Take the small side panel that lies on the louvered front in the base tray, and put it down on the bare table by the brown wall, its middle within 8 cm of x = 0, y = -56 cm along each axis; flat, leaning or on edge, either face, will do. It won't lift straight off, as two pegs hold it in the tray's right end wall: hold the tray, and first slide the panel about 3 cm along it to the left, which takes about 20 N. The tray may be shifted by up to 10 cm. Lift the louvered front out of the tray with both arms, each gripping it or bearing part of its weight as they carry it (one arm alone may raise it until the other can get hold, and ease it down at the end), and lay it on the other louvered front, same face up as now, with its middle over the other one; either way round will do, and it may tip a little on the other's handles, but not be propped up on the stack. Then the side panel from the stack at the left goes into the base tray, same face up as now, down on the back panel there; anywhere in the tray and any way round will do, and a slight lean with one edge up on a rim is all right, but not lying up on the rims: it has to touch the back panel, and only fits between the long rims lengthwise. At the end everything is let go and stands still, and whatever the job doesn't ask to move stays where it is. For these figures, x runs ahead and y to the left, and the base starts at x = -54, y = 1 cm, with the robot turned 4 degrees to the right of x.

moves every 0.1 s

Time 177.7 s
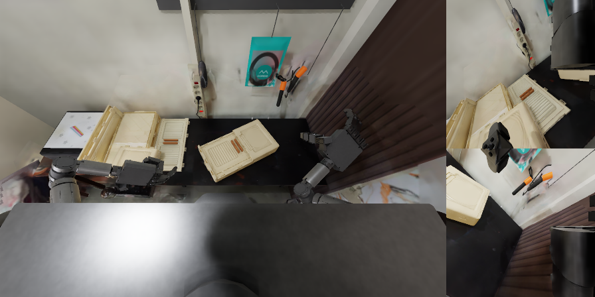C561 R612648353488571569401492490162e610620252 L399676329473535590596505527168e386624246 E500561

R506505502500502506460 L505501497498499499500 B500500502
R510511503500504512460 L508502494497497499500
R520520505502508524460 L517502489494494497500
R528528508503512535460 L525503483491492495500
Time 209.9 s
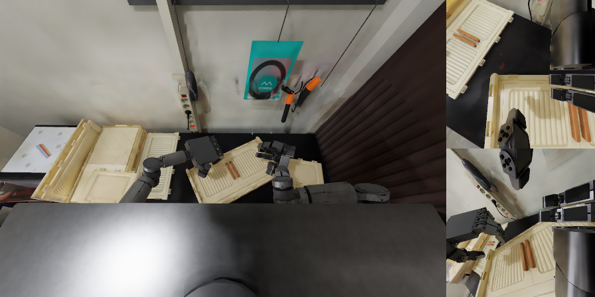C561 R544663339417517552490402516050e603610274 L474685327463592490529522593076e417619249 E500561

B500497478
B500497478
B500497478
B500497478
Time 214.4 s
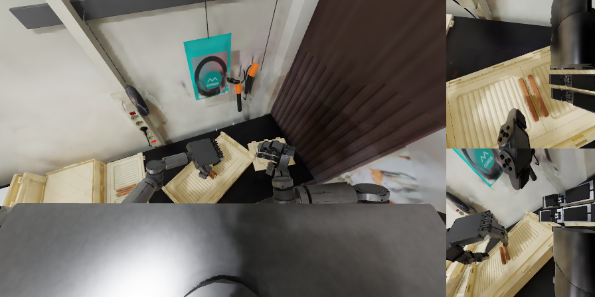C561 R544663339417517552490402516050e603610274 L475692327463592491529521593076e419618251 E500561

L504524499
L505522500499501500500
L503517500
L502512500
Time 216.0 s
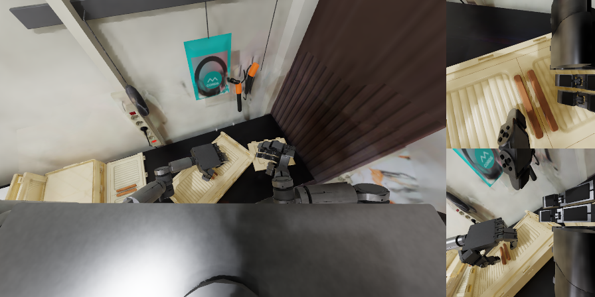C561 R544663339417517552490402516050e603610274 L477704328463593491530521593074e422614260 E500561

L500501499499500500460
L499501498499500499460
L500500500500500499480
L500501500500500500488
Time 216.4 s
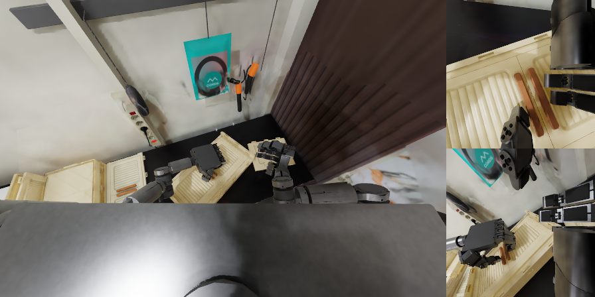C561 R544663339417517552490402516050e603610274 L477705327464593490530522593034e422614260 E500561

L500498500500500500492
L500496500500500500495
L499492500500500501495
L500488500
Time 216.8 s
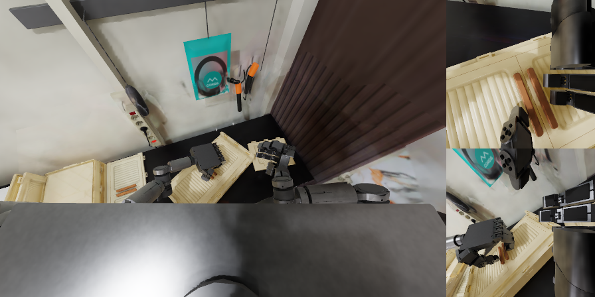C561 R544663339417517552490402516050e603610274 L477702327464593489529523593031e420616258 E500561

L500481501501500500506
L499476500
L498474500e482508490
L498472500501499501500e482507492
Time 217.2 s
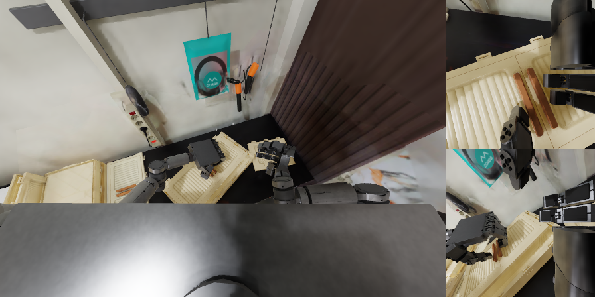C561 R544663339417517552490402516050e603610274 L477691327465593488528523593030e415619252 E500561

R494502496501496500500 L494475499501495501500
R488504492501493500500 L491477499502491500500
R477508484501487500500 L489480497502486500500
R466511477502482501500 L487483495502483500500
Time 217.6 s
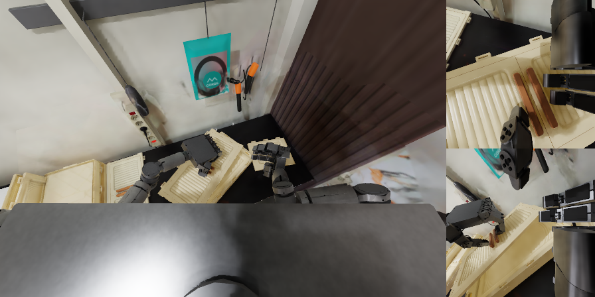C561 R536664335409516539488401511050e604611274 L473681326467593484512521597030e413620243 E500561

R463512474502480500500 L486484494502482500500
R462513473502478500500 L486484495502481500500
R461513473502478501500 L487484495501481499500
R462513473502478500500e497503497 L487484494501481499500
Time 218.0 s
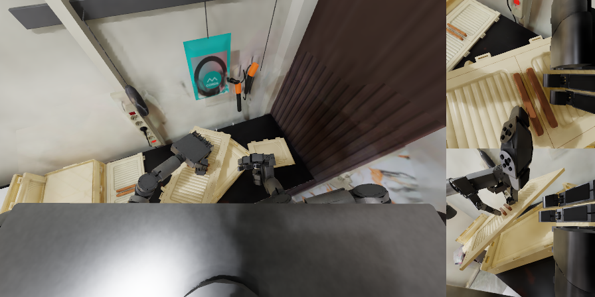C561 R518670322401514507486401504050e604611273 L466674325473594478483518597030e422617228 E500561

R464512474502479500500e495502497 L487484494501482499500
R465512475502481500500 L488485494501482499500
R475508483502486500500 L491491495501487499500
R485505490501491500500 L496494497500493499500
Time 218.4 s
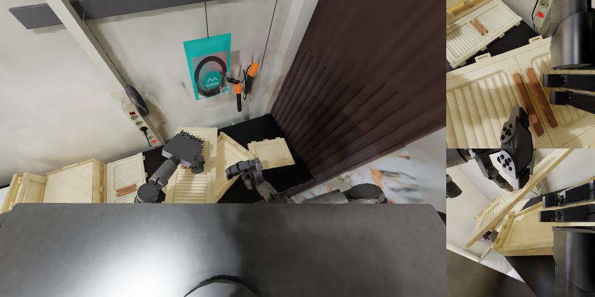C561 R506675312403514482486401499050e602611273 L461669323479594474462517591030e430610218 E500561

R493503496500496500500 L498497498500497500500
R498501499
hold
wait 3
R496500502
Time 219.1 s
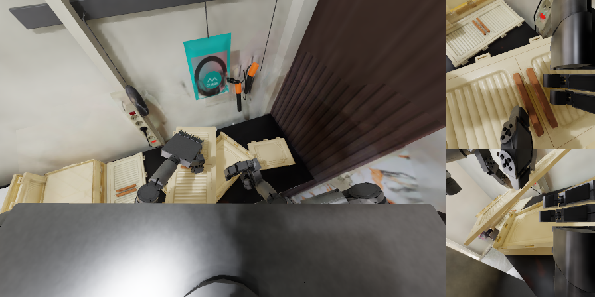C561 R504675312403514480486401498050e601611274 L461668323480594474461516590030e432609218 E500561

R492500503
R484499505499500500500
R478498508498500499500
R476497508498499499500
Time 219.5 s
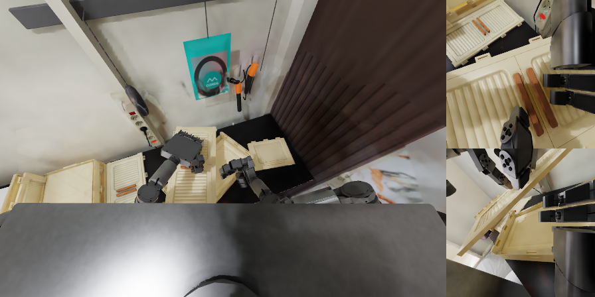C561 R497675315403515480485401500050e594609274 L461668323480594474461516590030e432609218 E500561

R475497508
R478499508
R480501508499500500500
R486501505
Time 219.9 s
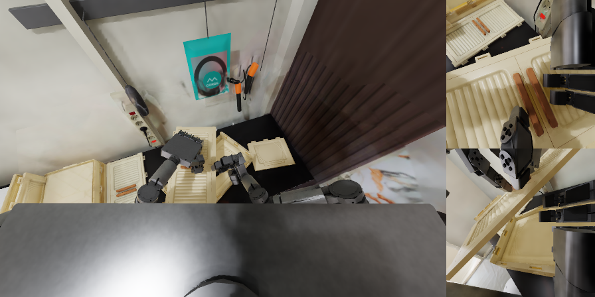C561 R488675318403514479485401502050e585607274 L461668323480594474461516590030e432609218 E500561

R491501502
R496501501
hold
hold
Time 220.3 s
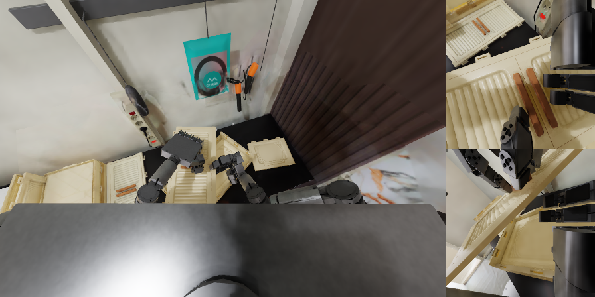C561 R487675318403514479485401502050e582607274 L461668323480594474461516590030e432609218 E500561

hold
R500499500500500500463
R500497500500500500463
hold
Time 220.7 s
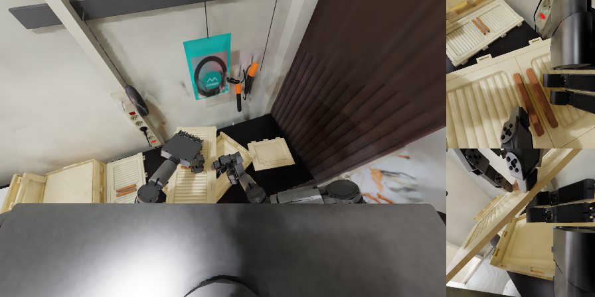C561 R487675318403515479484401502014e582607274 L461668323480594474461517590030e432609217 E500561

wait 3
B497502503
B493506507
B490509510
B488512512
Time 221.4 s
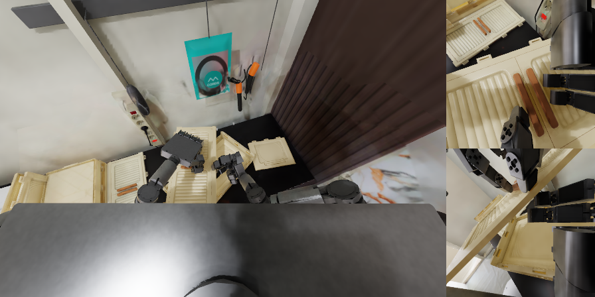C561 R487675318403515479484401502015e582607274 L461668323480594474461517590030e432609217 E500561

B487514513
B486514514
B486514514
B486514514
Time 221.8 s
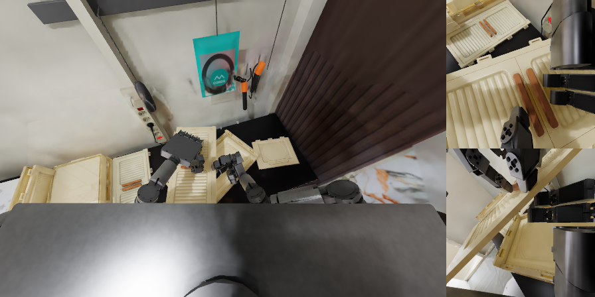C561 R487675318403515479484401502015e582607274 L461668323480594474461517590030e432609218 E500561

B486514515
B486514515
B486514515
B486514515
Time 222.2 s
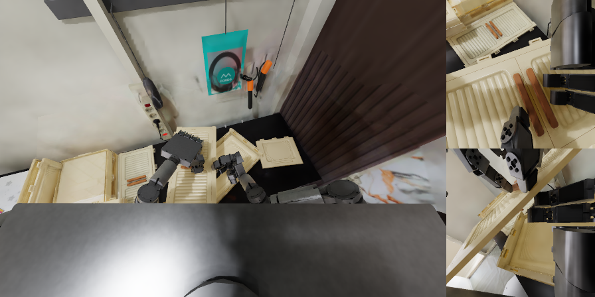C561 R487675318403515479484401502015e583607274 L461668323480594474461517590030e432609218 E500561

B486514514
B486514514
B486514514
B486514514
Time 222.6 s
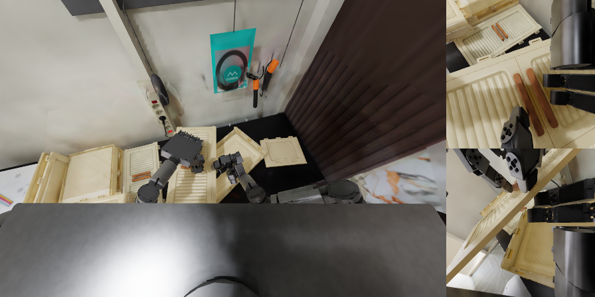C561 R487675318403515479484401502015e583607274 L461668323480594474461517590030e432609218 E500561

B486514515
B486514515
B486514515
B486514514
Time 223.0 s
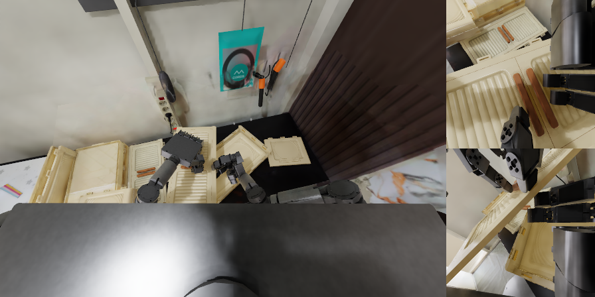C561 R487675318403515479484401502015e583607274 L461668323480594474461517590030e432609218 E500561

B486514514
B486513514
B486513514
B486514515
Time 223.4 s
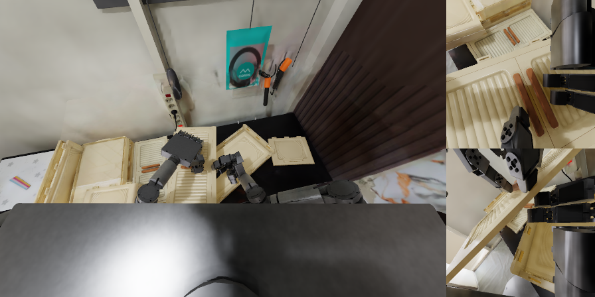C561 R487675318403515479484401502015e582607274 L461668323480594474461517590030e432609218 E500561

B486514515
B486514515
B486514515
B491515514
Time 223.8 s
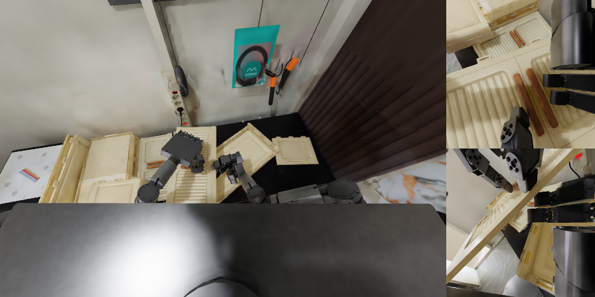C561 R487675318403515479484401502015e582607274 L461668323480594474461517590030e432609218 E500561

B496516514
B501517514
B504518514
B506518515
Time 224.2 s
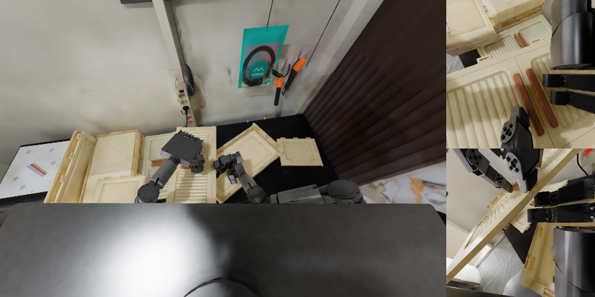C561 R487675318403515479484401502015e583607274 L461668323480594474461517590030e432609218 E500561

B507518515
B507518515
B507518514
B507518514
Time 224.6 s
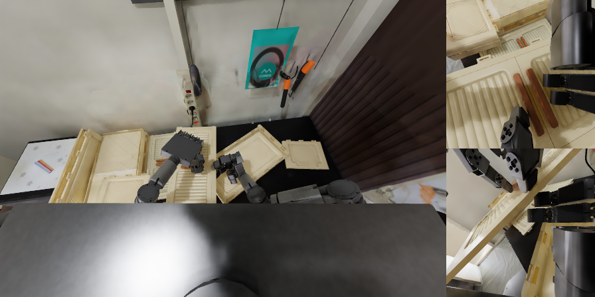C561 R487675318403515479484401502015e583607274 L461668323480594474461517590030e432609218 E500561

B507518514
B507518514
B507518515
B507518515
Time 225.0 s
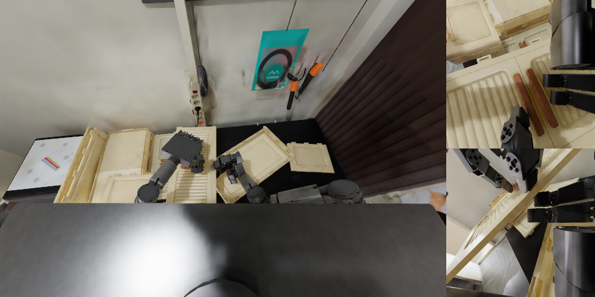C561 R487675318403515479484401502015e583607274 L461668323480594474461517590030e432609218 E500561

B507518515
B507518515
B507518514
B508518514
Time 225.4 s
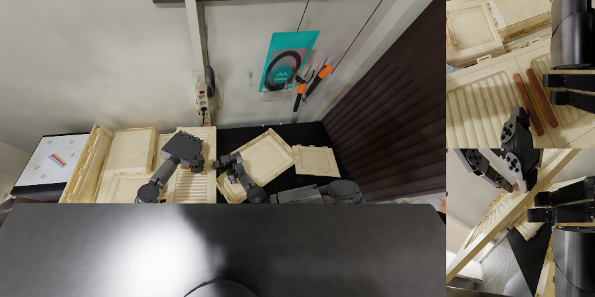C561 R487675318403515479484401502015e582607274 L461668323480594474461517590030e432609218 E500561

B508518515
B508518515
B507518515
B507518514
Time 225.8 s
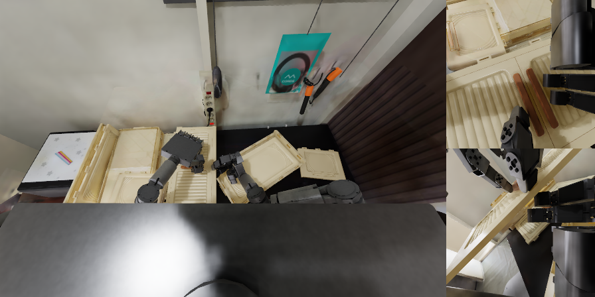C561 R487675318403515479484401502015e583607274 L461668323480594474461517590030e432609218 E500561

B507518514
B507518514
B507518515
B507518515
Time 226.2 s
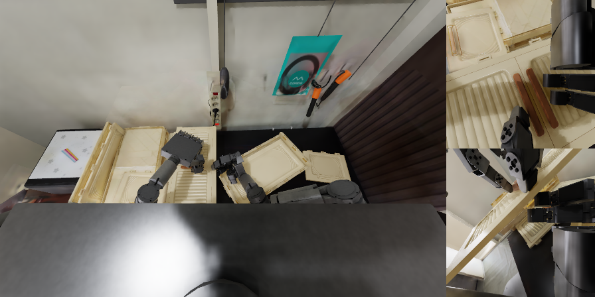C561 R487675318403515479484401502015e583607274 L461668323480594474461517590030e432609218 E500561

B507518515
B507518514
B506513510
B504509507
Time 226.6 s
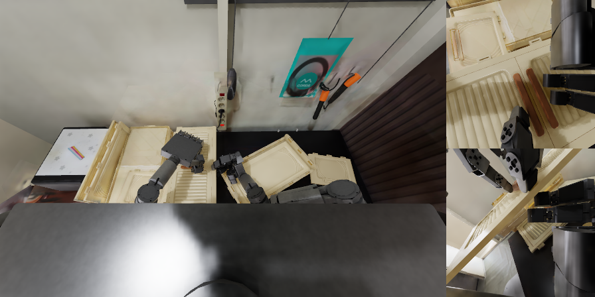C561 R487675318403515479484401502015e583607274 L461668323480594474461517590030e432609217 E500561

B503505504
hold
hold
hold
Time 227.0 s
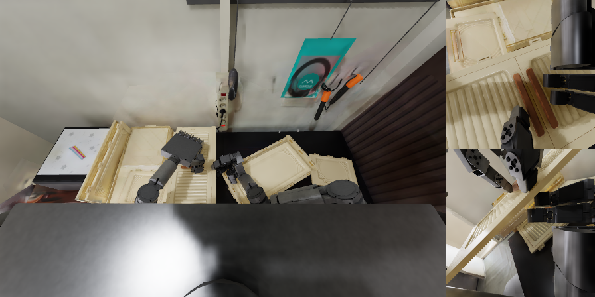C561 R487675318403515479484401502015e583607274 L461668323480594474461517590030e431610218 E500561

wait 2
R502501500500500499500 L502503500500500498500
R504502500500500498500 L504506500500500497500
R508504500500500497500 L507510501501501494500
R512506500501500495500 L510514501501501490500
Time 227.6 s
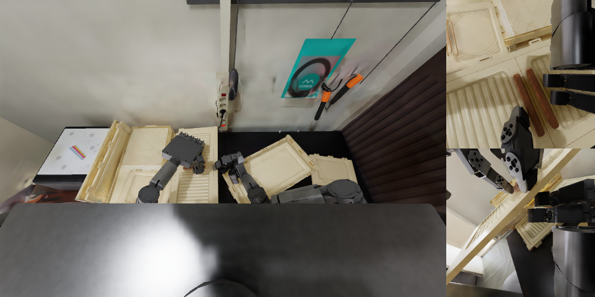C561 R490676318404519479480402502015e583607274 L463671323487596475462519591030e423614220 E500561

R512507500501500494500 L510517501501501489500
R511506499500501494500 L510518501502501489500
R510507499501501494500 L508520501502501489500
R508508499501500494500 L508521501502502488500
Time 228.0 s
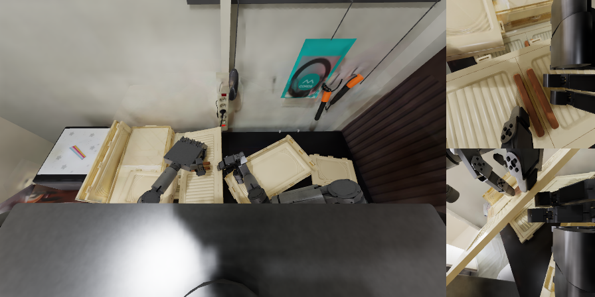C561 R495679319406529481471404500015e583606274 L468679323507597477466524591030e400622230 E500561

R503508499500500494500 L503520502503502489500
R499507499501500494500 L498519502502502490500
R495504499501500496500 L495513501501502494500
R492502499 L493507501501501498500
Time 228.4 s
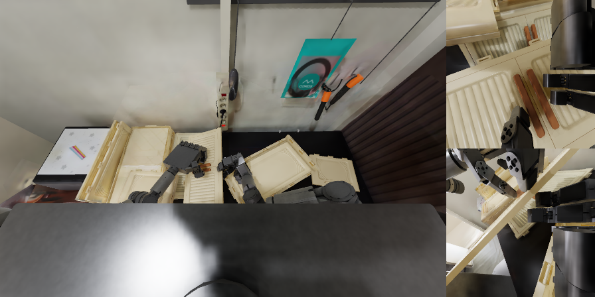C561 R494682319409536481464407499016e578606273 L468685324520596479471527592030e385621244 E500561

R495500499 L496503501
hold
hold
hold
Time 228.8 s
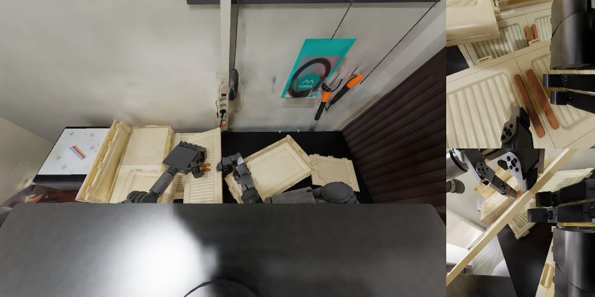C561 R494682319409536481464407499016e577605272 L468686324521595479472527592030e384621245 E500561

R502499500500500499531
R504498500500500499531
R509496500500500500509
R514495500
